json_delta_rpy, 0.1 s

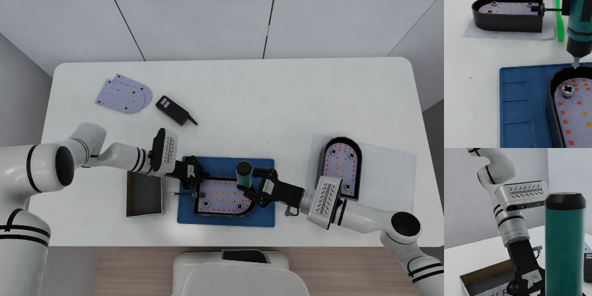R 279 -34 165, 33 89 -30, 93 -37 -6, 32. L 312 75 51, -3 -71 -71, -100 4 0, 3. Camera 157 -2 852, 28 4 -96, 2 -100 -3

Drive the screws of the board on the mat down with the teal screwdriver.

{"right": {"position": {"x": -0.7, "y": 1.3, "z": -1.9}, "rotation": {"roll": 0.3, "pitch": -0.5, "yaw": 0.1}, "grip": 0.00}, "left": {"grip": 0.00}}
